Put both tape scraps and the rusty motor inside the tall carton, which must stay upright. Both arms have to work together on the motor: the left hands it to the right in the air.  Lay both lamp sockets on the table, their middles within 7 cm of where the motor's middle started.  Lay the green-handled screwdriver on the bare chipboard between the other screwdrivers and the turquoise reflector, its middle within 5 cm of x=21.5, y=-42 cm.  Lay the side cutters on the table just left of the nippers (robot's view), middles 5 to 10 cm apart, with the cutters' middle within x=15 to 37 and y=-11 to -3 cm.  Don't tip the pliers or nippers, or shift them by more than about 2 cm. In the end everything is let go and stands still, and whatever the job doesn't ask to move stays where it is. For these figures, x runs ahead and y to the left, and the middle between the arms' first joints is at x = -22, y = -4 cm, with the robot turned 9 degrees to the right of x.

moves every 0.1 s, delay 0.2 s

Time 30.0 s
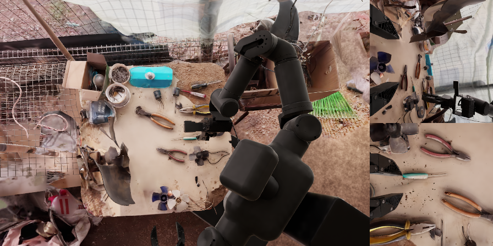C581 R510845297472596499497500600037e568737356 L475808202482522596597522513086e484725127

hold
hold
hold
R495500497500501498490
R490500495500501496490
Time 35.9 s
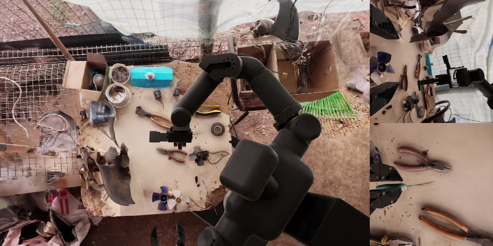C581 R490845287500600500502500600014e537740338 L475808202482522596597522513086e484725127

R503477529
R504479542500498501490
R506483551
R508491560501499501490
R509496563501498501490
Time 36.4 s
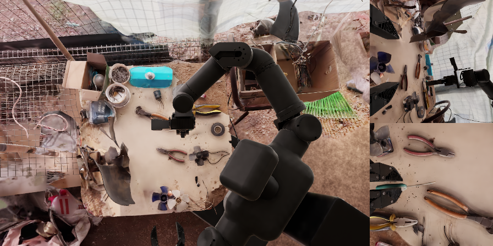C581 R493837301501600499498501600014e545733345 L475808202482522596597522513086e484725127

R510498563
R509498563501499500490
R509498563501498500490
R509498562
R509499561500499501490
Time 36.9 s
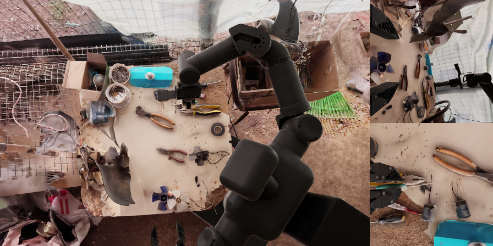C581 R499836333501600500493500600014e558730353 L475808202482522596597522513086e484725127

R510500560500498501490
R510510556e508495503
R510519552500499500490e502499501
R510523541
R507524528501499499490
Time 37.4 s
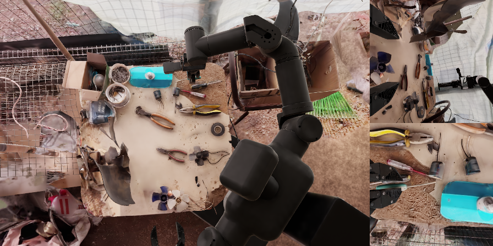C581 R502837360499600499490501599014e565729356 L475808202482522596597522513086e484725127

R505528516
R504530510
R503524503
R502517500
R500512500
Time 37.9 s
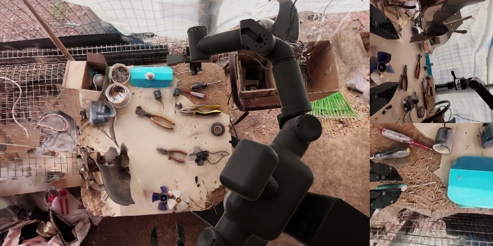C581 R505850375499600500488500599015e563734355 L475808202482522596597522513086e484725127

R500511500
R500507500500499500514
R500503499500499500514
R500500500500500500511
hold
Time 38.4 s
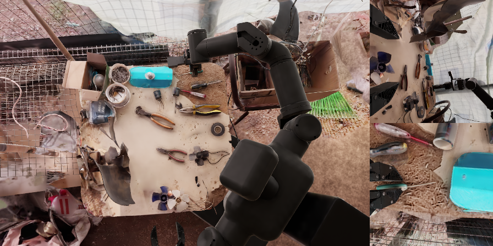C581 R506856375500600500488500599019e562737354 L475808202482522596597522513086e484725127

hold
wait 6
R500493500
R500486500
R497477499500498501528
R495471498499496502528
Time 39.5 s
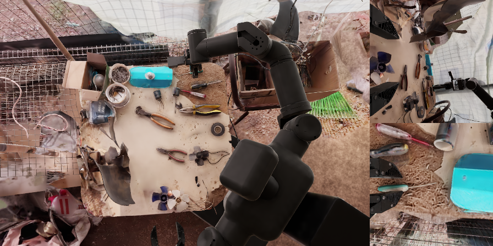C581 R506855374500600500488500599026e562736354 L475808202482522596597522513086e484725127

R489476491497488504520
R486484486495482506507
R485491480493478508500
R484493480493476508500
R485494478493476508500
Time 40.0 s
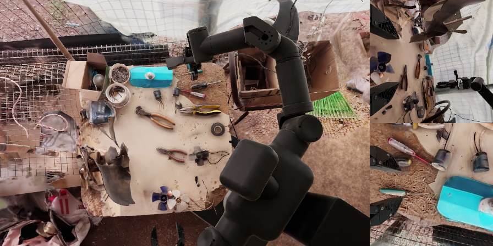C581 R501845369494600493467505594054e567730356 L475808202482522596597522513086e484725127

R484494478492476508500
R485494479492476508500
R484495480493477508500
R485496480493477508500
R485497479493476508500
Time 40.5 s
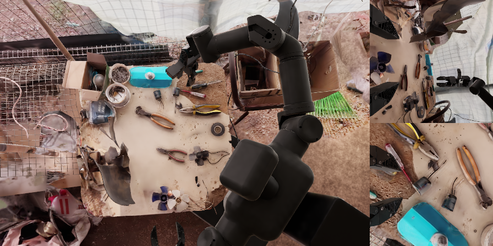C581 R491841357486596474427508568054e569730357 L475808202482522596597522513086e484725127

R486500481493478507500
R488504484493479506500
R491508489495483505500
R494510493496486505500
R497509495497490503500
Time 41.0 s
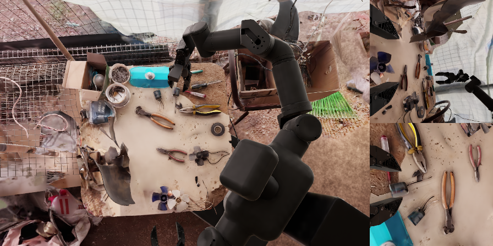C581 R484840347488589456405503532054e564737355 L475808202482522596597522513086e484725127

R498508497498494502500
R498504498499496501500
R500502499
hold
hold
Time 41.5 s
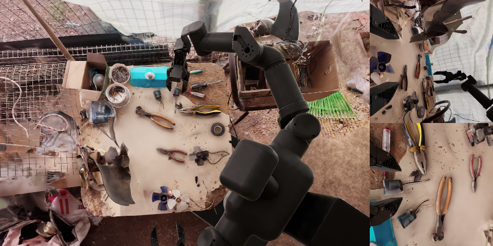C581 R483843346491587451402500519054e558745351 L475808202482522596597522513086e484725127

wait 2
R499505500
R499511500
R500520498
R501525498
R501522498
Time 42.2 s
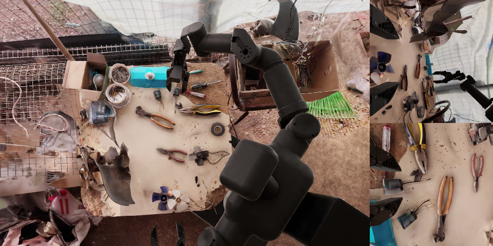C581 R482845346491587451402500518054e557747350 L475808202482522596597522513086e484725127

R501517499
R500512499
R500510498
R500506498499500500460
R500502498499500500460
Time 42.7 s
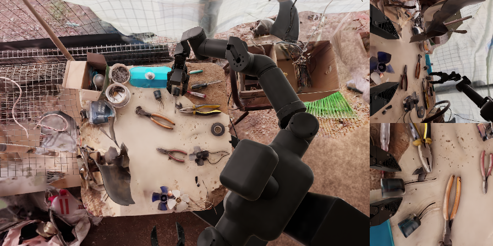C581 R483854346491587452402500518054e553754346 L475808202482522596597522513086e484725127

R500501499500500500471
R500500499500500500479
R501500500500500500479
R501500501500500500479
R501493501
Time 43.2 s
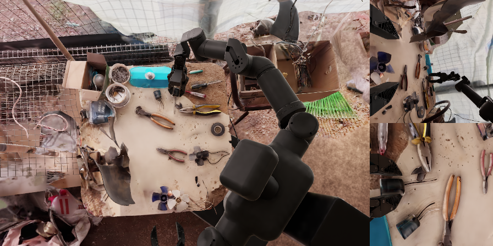C581 R482855345491587451402500518036e553755346 L475808202482522596597522513086e484725127

R501486500
R499477501
R498472501
R498475501
R499481501
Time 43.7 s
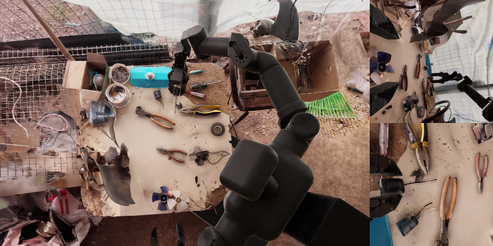C581 R483850345491587451402500518036e555751348 L475808202482522596597522513086e484725127

R500490500
R499496500
hold
hold
R498500492
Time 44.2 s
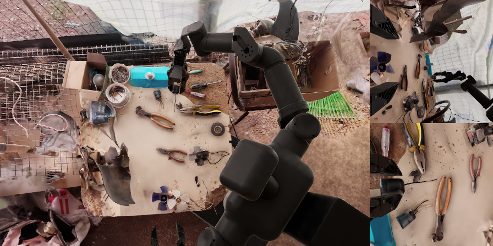C581 R483843345491587451402500518036e558745351 L475808202482522596597522513086e484725127

R496500484
R494499470500501500490
R492499462
R490498448499500500490
R488498440500501500490
R487498433499501500490
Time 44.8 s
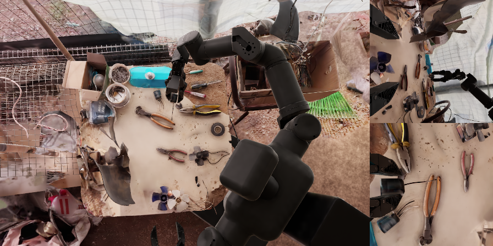C581 R480844332490587451402500521036e558741352 L475808202482522596597522513086e484725127

R487497432
R487498433500500500490
R486497432500501501490
R486497432
R487498432499500500490
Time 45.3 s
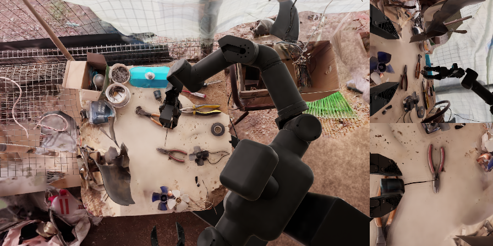C581 R473844300487587452403500526036e550737348 L475808202482522596597522513086e484725127

R487499431
R488499431499501500490
R488499432
R488499431499500500490
R489501442500501500490
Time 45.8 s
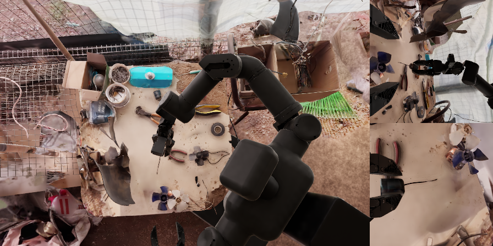C581 R465844267486587453404500529036e535740337 L475808202482522596597522513086e484725127

R491502451
R494510468e491522480
R496517478499500500490e497527485
R500520488
R501517493
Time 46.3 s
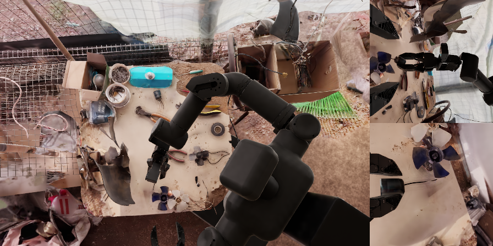C581 R460846244485587453404499530036e525746323 L475808202482522596597522513086e484725127

R501514498
R502512499
R501507498500500500514e504512500
R501503498500500500514e504510500
R501500497499501500511
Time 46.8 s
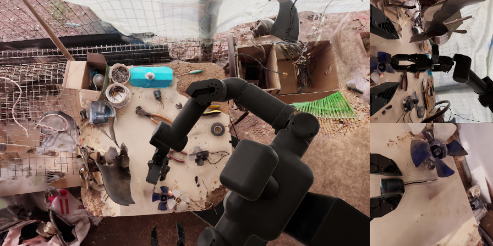C581 R460853243485587453405500530036e526753321 L475808202482522596597522513086e484725127

R501499499499500500505
hold
hold
hold
hold
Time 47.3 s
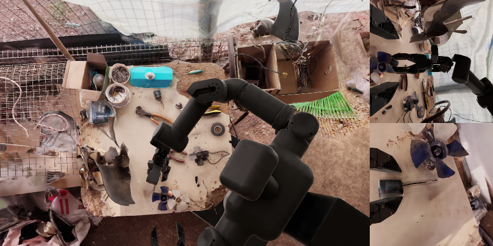C581 R460854242485587452405500530049e527755321 L475808202482522596597522513086e484725127

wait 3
R500493500
R500486500
R498477502500502500491
R499472504501505500491
R500478512501513500493e511502514
R503487517501520500500e517514516
R508496518500525498500
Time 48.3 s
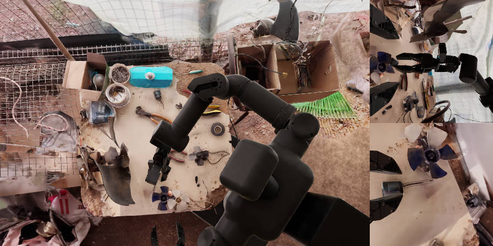C581 R461845244482587454407500537042e528752324 L475808202482522596597522513086e484725127

R509497517499526498500
R509498519499526498500
R509500520500527497500
R509499519500527497500
R509499518499526498500
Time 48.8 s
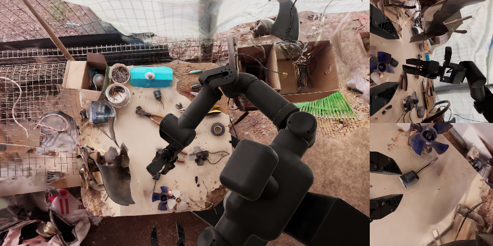C581 R463843255465588469434500575041e538762330 L475808202482522596597522513086e484725127

R509500519499526498500
R510501520500527498500
R509502519500527498500e516514501
R510503517499526497500e514512500
R509506516500524497500
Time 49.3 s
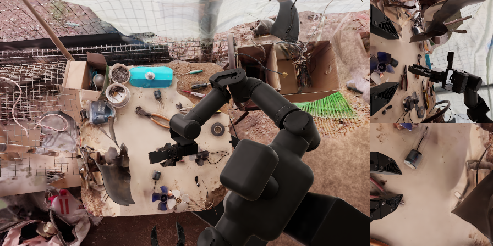C581 R467842266457590488474500597041e547774330 L475808202482522596597522513086e484725127

R508509511500523498500
R506509506500519498500
R505508501500515498500e500506494
R502506501500511499500e497500498
R502505502500507499500
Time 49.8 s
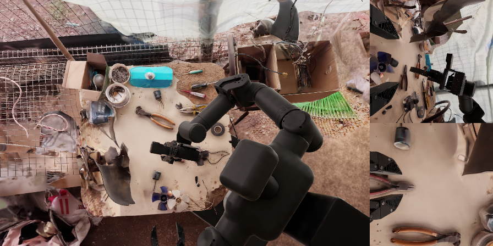C581 R470845274460591509521500598041e554782327 L475808202482522596597522513086e484725127

R501502501500504500500
hold
hold
hold
hold
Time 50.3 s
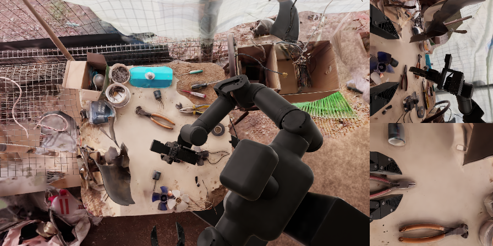C581 R471846275461591512531500595041e553782326 L475808202482522596597522513086e484725127

R500507496500497500500
R501514494500495500500
R502519497501496499500
R502521498e497497500
R502518499e497497501
R501512501
R499506501500500500460
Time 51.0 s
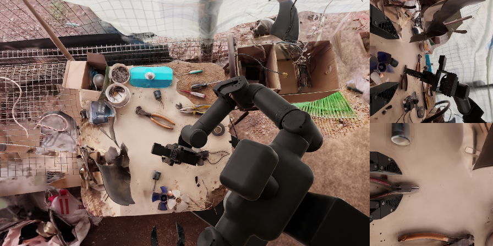C581 R471853273461591510526500596041e553782326 L475808202482522596597522513086e484725127

R499502500500500500460
R500501500500500500472
R500500500500500500483
R500500500500500500483
R500500500500500500483
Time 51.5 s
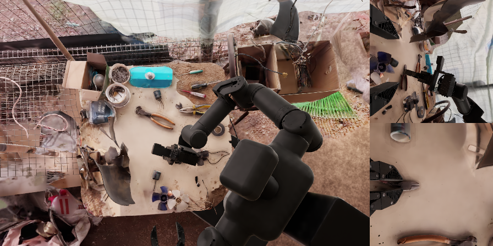C581 R471856273461591511526500597018e552782326 L475808202482522596597522513086e484725127

R500493500
R500486500
R498477501
R497472503e493485511
R497475502e491483511
R497480503
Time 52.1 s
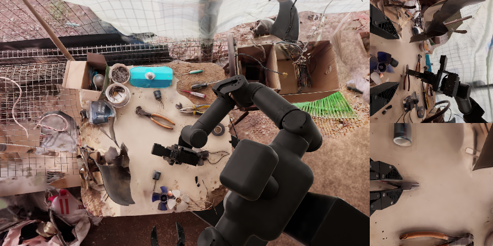C581 R472852273462592511526500597018e552781327 L475808202482522596597522513086e484725127

R499490502
R499496502
R499498502
R499498502
R499498502
